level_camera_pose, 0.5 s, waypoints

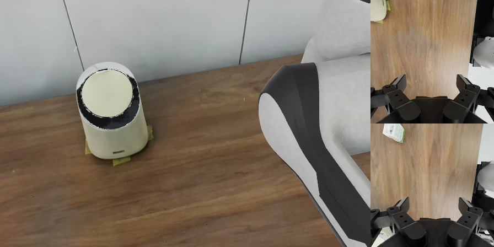R 181 697 374, -1 100 1, 24 1 -97, 85. L -307 711 258, 1 100 -1, 23 -1 -97, 85. Camera 1006, 0 87 50, 100 0 0
R545674344499600501524501403085 L423678315501600499523499403085

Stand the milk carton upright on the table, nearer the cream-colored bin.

R555682357 L434682329503600505553503415032
